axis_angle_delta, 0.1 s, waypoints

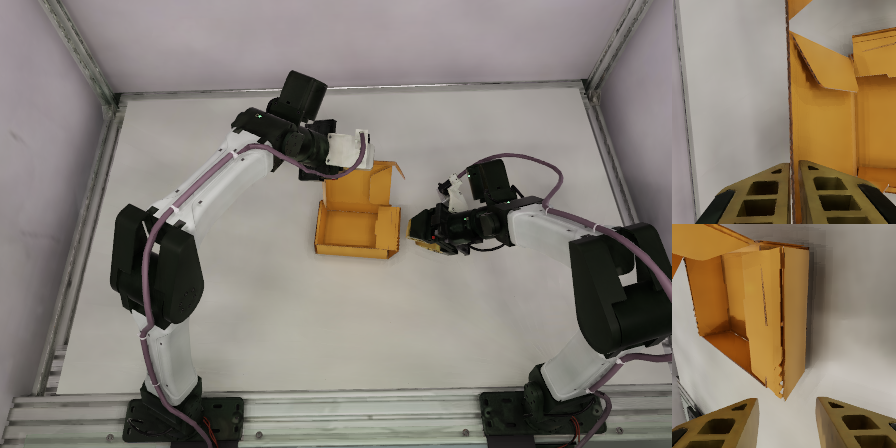R 310 -114 67, 18 72 -67, -4 -67 -74, 28. L 417 22 179, 34 -50 -79, -89 10 -45, 1. Camera -141 21 943, 49 2 -87, -1 -100 -3

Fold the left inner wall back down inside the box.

right position: -0.9 -0.5 1.1; rotation: -0.85 -0.42 -0.31 30.9; gripper: 3.4
left position: -0.7 0.4 -0.4; rotation: 0.16 0.99 0.03 18.9; gripper: 0.0
